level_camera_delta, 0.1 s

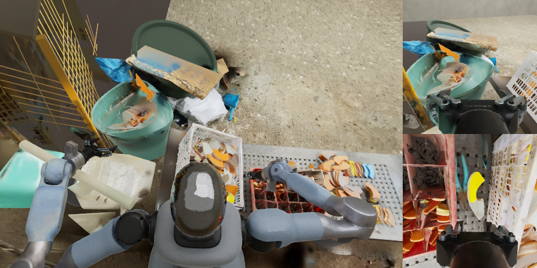R 286 1292 518, -38 89 27, -91 -40 5, 43. L -436 1015 587, 34 56 76, 92 0 -40, 103. Camera 1447, 2 85 53, 100 -2 0

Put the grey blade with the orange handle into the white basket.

R500498502500500500501
